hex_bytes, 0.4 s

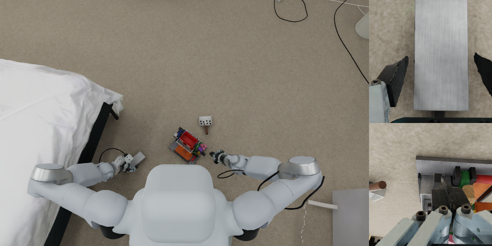R 167 1417 306, -44 81 39, -62 4 -78, 0. L -326 1460 259, 36 87 35, 68 1 -73, 74. Camera 1495, 0 94 34, 100 0 0

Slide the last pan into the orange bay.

800800800800800800FFF80680889A800800800464
